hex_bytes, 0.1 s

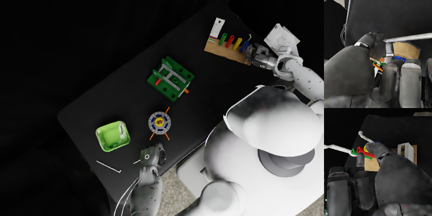R 458 1048 538, -18 19 96, 98 0 19, 14, tips -40 -84 193, -38 -105 192, -22 -78 94, -2 -80 88, 17 -86 79. L -3 1149 12, 36 91 20, -47 0 88, 11, tips -47 86 187, -48 107 188, -27 82 91, -7 83 86, 12 89 76. Camera 1208, -1 98 20, 100 1 0

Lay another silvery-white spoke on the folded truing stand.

800800800800800800D3F8008008008008008008008008008008008008008008007A88667767A37B57D1FFF800800800800800800800800800800800800800800800
